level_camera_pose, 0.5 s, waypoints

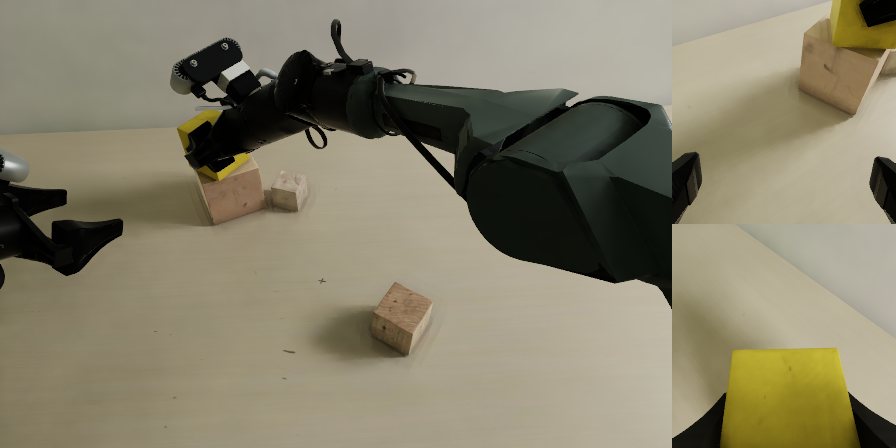R -170 360 490, -66 59 46, 58 1 82, 59. L -318 391 386, 45 49 75, 86 0 -51, 99. Camera 482, -1 73 68, 100 2 0
R458590372434559546558501582059 L420598346545549575586500449099

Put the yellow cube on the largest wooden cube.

R457590373434558547558500582090 L420598346544549575586501449100
